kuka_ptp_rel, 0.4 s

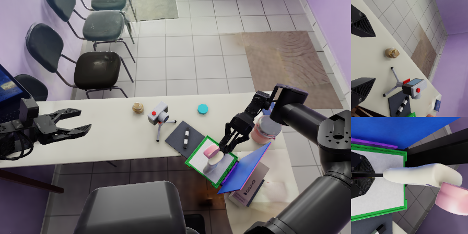R joints 80 -124 -47 -73 -39 -50 79, 333 -274 101, -48 43 -76, 67 74 0, 6. L joints -125 101 -126 -128 67 29 -26, 431 250 219, 51 -64 -57, -78 -62 0, 71. Camera 81 -72 919, 45 -2 -89, -4 -100 0

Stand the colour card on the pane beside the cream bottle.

R: PTP_REL {A1 -0.01, A2 0.10, A3 0.01, A4 -0.08, A5 -0.12, A6 0.17, A7 0.00}
R: GRIP(34.0)
L: GRIP(72.1)
